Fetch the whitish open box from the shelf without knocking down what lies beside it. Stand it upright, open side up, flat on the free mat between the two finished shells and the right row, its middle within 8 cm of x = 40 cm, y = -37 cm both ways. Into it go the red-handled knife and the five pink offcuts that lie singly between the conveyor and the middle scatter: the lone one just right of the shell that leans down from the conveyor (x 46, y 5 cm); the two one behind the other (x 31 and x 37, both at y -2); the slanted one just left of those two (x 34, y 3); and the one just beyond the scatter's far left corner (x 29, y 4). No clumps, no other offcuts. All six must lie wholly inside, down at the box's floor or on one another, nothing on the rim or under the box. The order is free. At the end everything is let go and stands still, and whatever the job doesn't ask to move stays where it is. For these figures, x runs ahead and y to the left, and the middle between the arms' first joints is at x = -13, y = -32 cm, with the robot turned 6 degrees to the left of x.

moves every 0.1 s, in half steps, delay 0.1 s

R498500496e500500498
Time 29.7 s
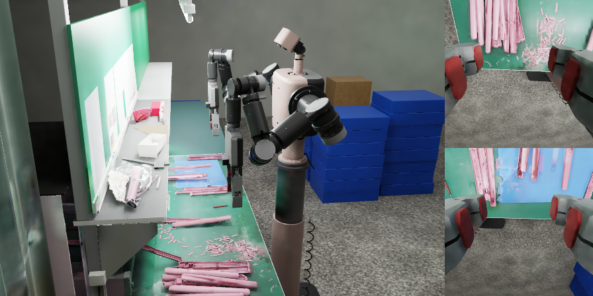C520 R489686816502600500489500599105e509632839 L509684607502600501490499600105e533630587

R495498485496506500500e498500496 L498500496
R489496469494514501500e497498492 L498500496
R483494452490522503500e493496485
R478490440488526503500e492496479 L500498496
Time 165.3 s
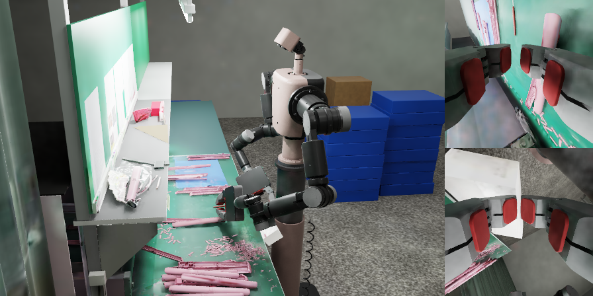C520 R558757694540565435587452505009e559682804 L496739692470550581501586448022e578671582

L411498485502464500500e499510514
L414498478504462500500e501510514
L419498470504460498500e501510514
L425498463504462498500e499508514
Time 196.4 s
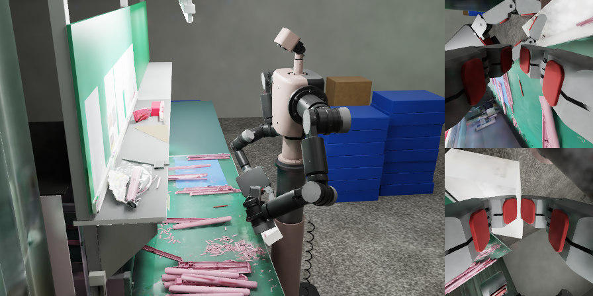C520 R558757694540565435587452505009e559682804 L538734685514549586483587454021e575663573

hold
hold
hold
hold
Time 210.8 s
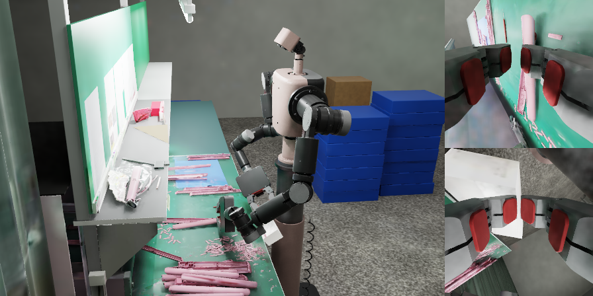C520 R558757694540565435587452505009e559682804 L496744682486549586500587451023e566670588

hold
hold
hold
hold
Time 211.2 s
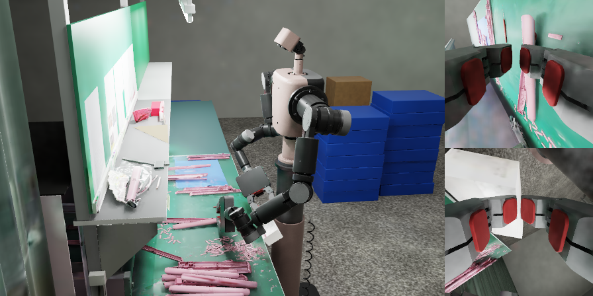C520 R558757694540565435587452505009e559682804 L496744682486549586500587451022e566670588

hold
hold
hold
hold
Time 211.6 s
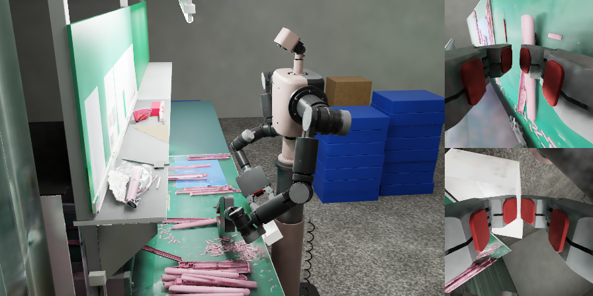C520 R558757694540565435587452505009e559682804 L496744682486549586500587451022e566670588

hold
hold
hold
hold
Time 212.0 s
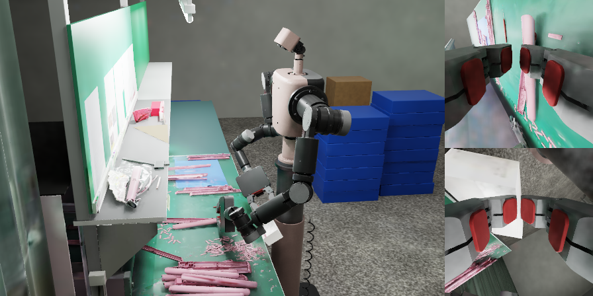C520 R558757694540565435587452505009e559682804 L496744682486549586500587451021e566670588

hold
hold
hold
hold
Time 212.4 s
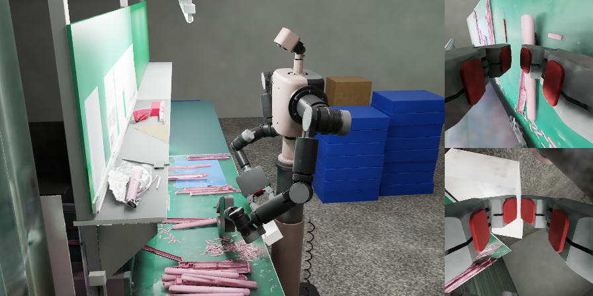C520 R558757694540565435587452505009e559682804 L496744682486549586500587451021e566670588

hold
hold
hold
hold
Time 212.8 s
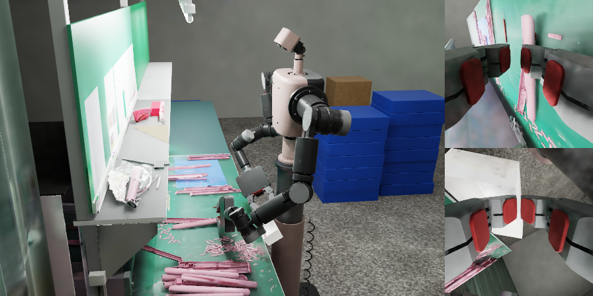C520 R558757694540565435587452505009e559682804 L496744682486549586500587451022e566670588

hold
hold
hold
hold
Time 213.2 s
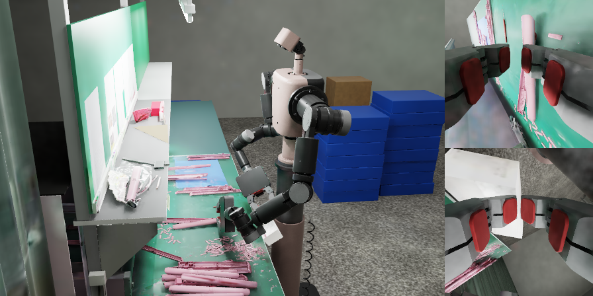C520 R558757694540565435587452505009e559682804 L496744682486549586500587451023e566670588

hold
hold
hold
hold
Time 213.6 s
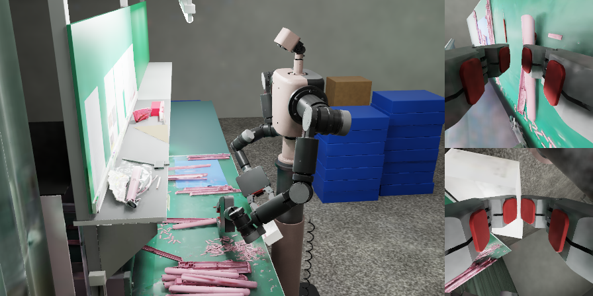C520 R558757694540565435587452505009e559682804 L496744682486549586500587451024e566670588

hold
hold
hold
hold
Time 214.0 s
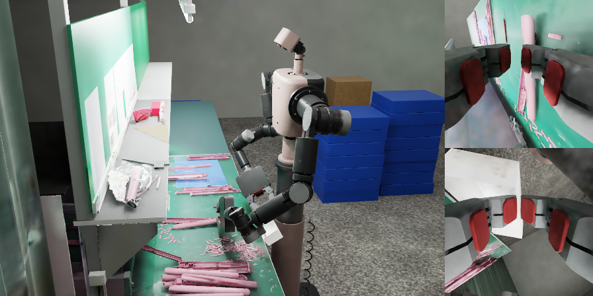C520 R558757694540565435587452505009e559682804 L496744682486549586500587451024e566670588

hold
hold
hold
hold
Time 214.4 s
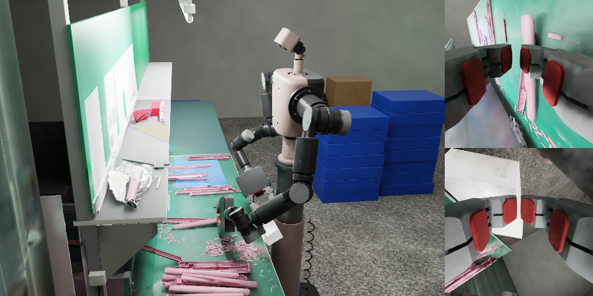C520 R558757694540565435587452505009e559682804 L496744682486549586500587451022e566670588

hold
hold
hold
hold
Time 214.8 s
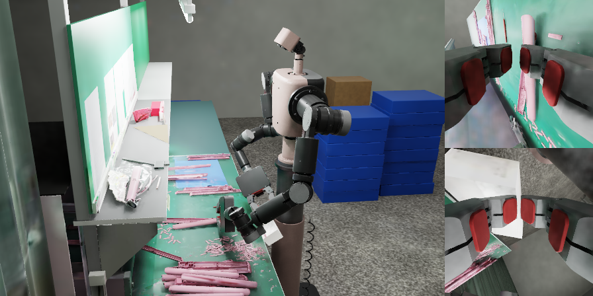C520 R558757694540565435587452505009e559682804 L496744682486549586500587451021e566670588

hold
hold
hold
hold
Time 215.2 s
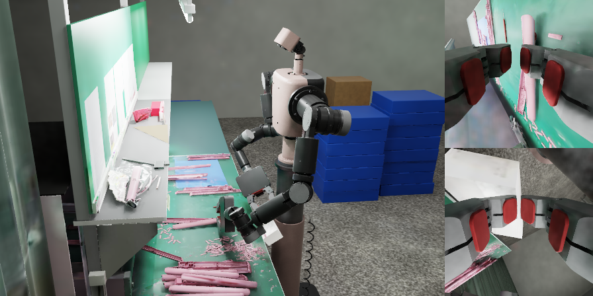C520 R558757694540565435587452505009e559682804 L496744682486549586500587451022e566670588

hold
hold
hold
hold
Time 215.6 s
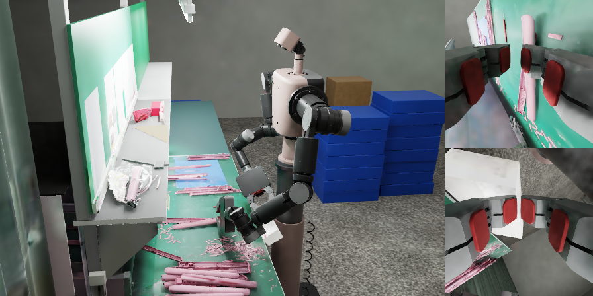C520 R558757694540565435587452505009e559682804 L496744682486549586500587451022e566670588

hold
hold
hold
hold
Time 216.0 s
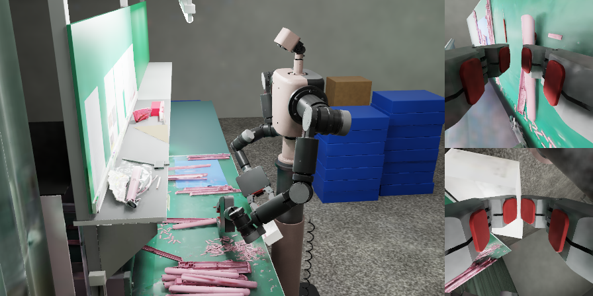C520 R558757694540565435587452505009e559682804 L496744682486549586500587451024e566670588

hold
hold
hold
hold
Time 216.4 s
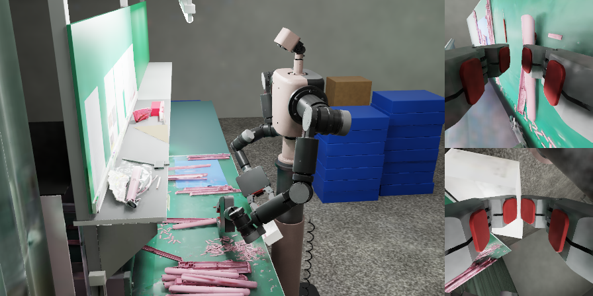C520 R558757694540565435587452505009e559682804 L496744682486549586500587451024e566670588

L500512500
L500522502
L500522502
L498520502
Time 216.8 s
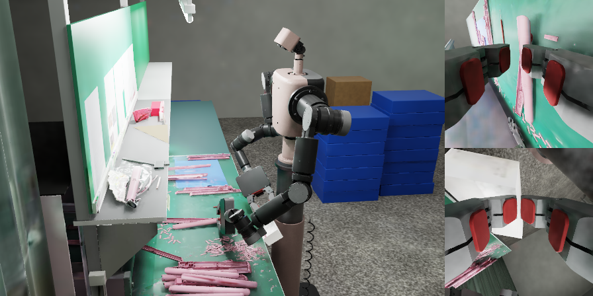C520 R558757694540565435587452505009e559682804 L496747682486549586500587451024e565671590

L498516502
L500514502
L500514502
L500512502
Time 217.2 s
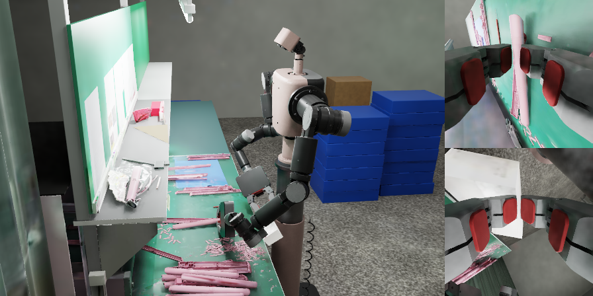C520 R558757694540565435587452505009e559682804 L496750682486549586500587451023e563671592

L500512502
L498510500
L498510500
L500510502
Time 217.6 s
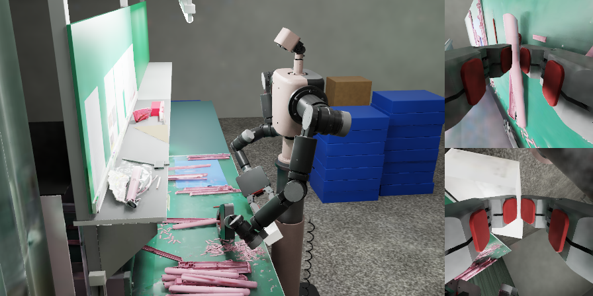C520 R558757694540565435587452505009e559682804 L496753682486549586500587451021e562671593

L500508502
L500504500
L500504500
L500506500
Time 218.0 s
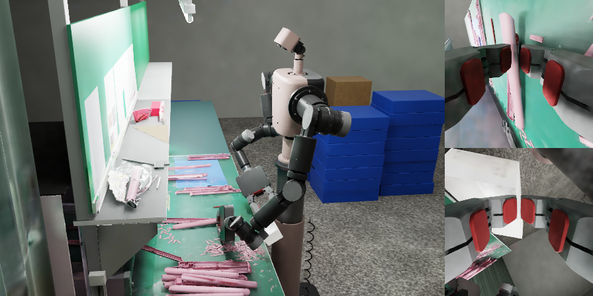C520 R558757694540565435587452505009e559682804 L496754683486549586500587451021e561671594

L500506500
L500506500
hold
L500502500
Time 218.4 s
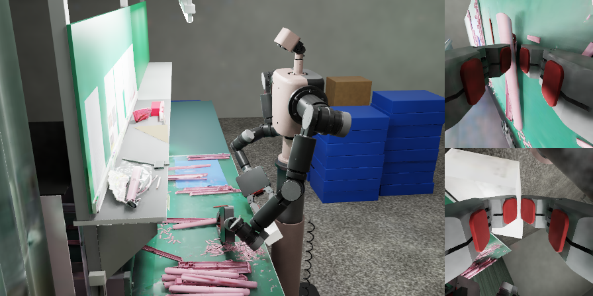C520 R558757694540565435587452505009e559682804 L496756683486549586500587451022e560671595

L500504500
L500504500
L500504500
L500504500
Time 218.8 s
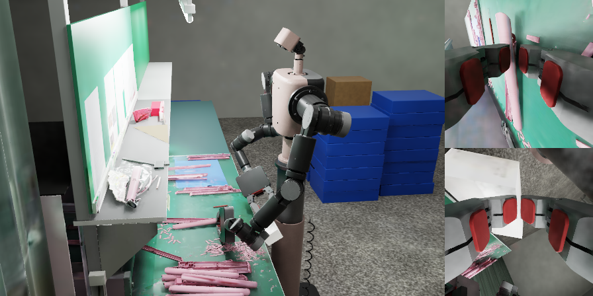C520 R558757694540565435587452505009e559682804 L496756683486548586500587451022e559670595

L500504500
L500506500
L500506500
L500504500
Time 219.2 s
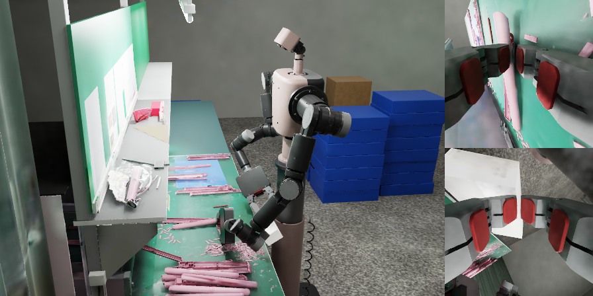C520 R558757694540565435587452505009e559682804 L496757683486548586500587451022e558670596

hold
hold
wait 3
L504500502
L508500503
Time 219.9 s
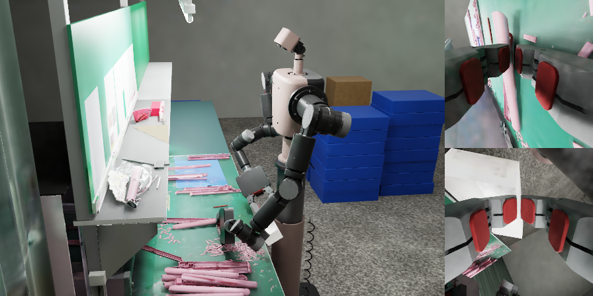C520 R558757694540565435587452505009e559682804 L496757683485548586500587451022e558670596

L510500501
L510500501
L512502501
L514502501
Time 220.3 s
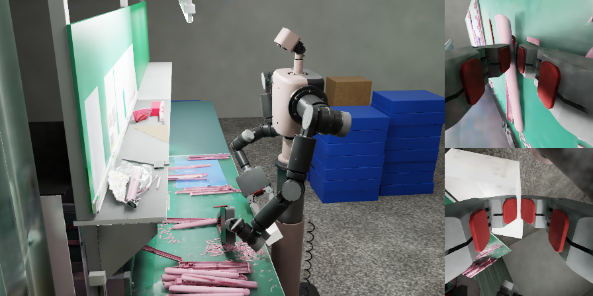C520 R558757694540565435587452505009e559682804 L497756684485548586499587451023e561671596

L520502502
L524500502
L526500503
L528502505
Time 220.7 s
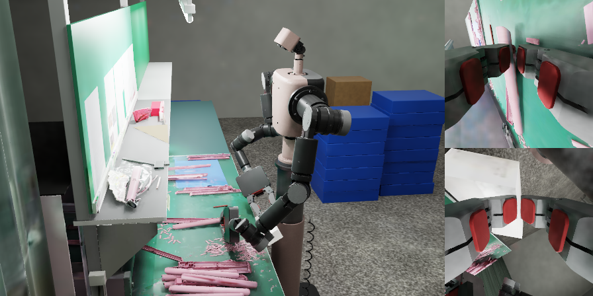C520 R558757694540565435587452505009e559682804 L501756684485548586499587451023e566673594

L522502502
L522500502
L526502503
L524502504
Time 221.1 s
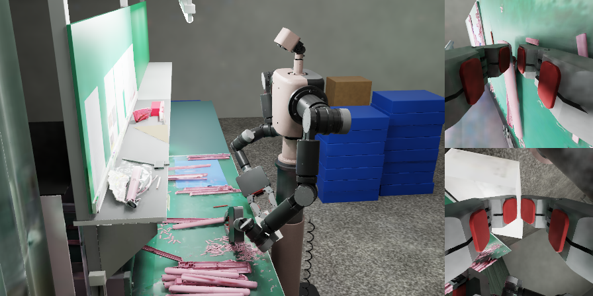C520 R558757694540565435587452505009e559682804 L506756685485548586499587451023e572675593

L526502503
L528500503
L526502503
L524502504500506500500
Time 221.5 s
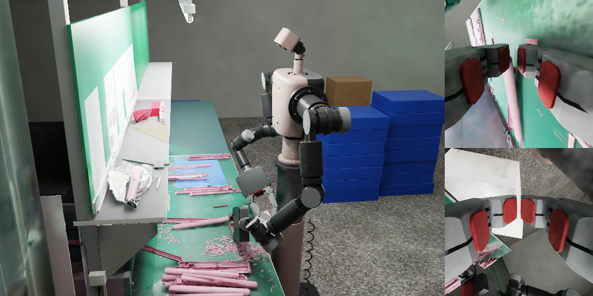C520 R558757694540565435587452505009e559682804 L511756685485548586499587451023e577676592

L528502505500512500500
L528500505500514500500
L526500504498514500500
L526502504498516500500
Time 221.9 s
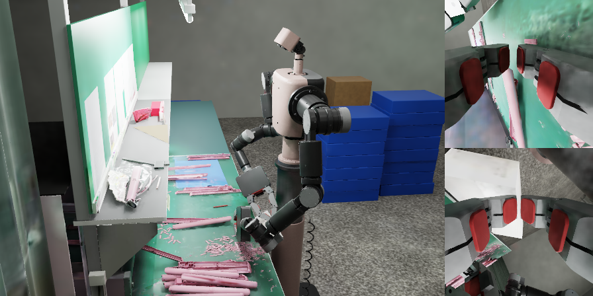C520 R558757694540565435587452505009e559682804 L517757686492548587495587451023e576675591

L527502507500516500500
L514498505500508500500
L516500502500508500500
L526502501500512500500
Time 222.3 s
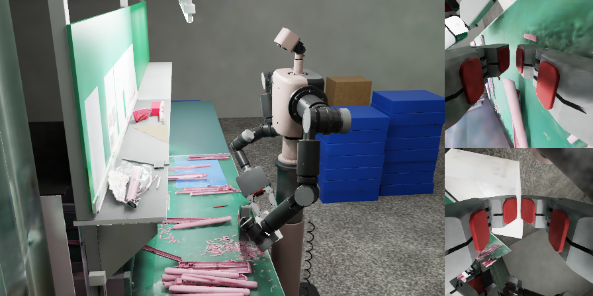C520 R558757694540565435587452505009e559682804 L521757687500549587490587452022e571674591

L526500503500514500500
L526500501500514500500
L526502499500512500500
L526502497500510500500
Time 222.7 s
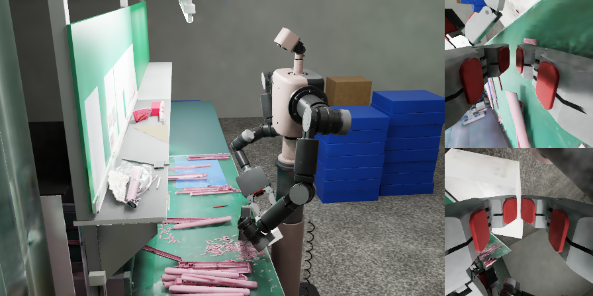C520 R558757694540565435587452505009e559682804 L526757687508549587486587453023e567673592

L526500497
L526500497
L524500496
L525502494
